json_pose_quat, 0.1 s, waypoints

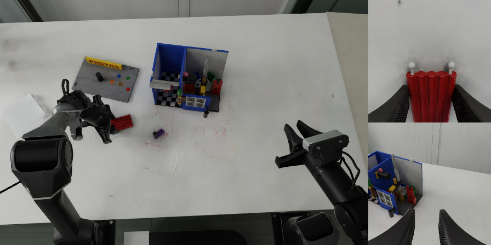R 223 -231 305, 89 25 -38, 27 -96 -1, 25. L 351 262 15, 7 -25 -97, 96 27 0, 45. Camera 4 38 957, 35 -2 -94, -3 -100 1
{"right": {"position": [0.223, -0.231, 0.305], "rotation": [0.080, -0.822, -0.112, -0.552], "gripper": 0.025}, "left": {"position": [0.351, 0.262, 0.015], "rotation": [0.104, 0.600, 0.789, -0.080], "gripper": 0.045}}

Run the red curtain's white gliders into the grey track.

{"right": {"rotation": [0.080, -0.822, -0.112, -0.553]}, "left": {"position": [0.350, 0.262, 0.022], "rotation": [0.104, 0.600, 0.790, -0.079], "gripper": 0.000}}
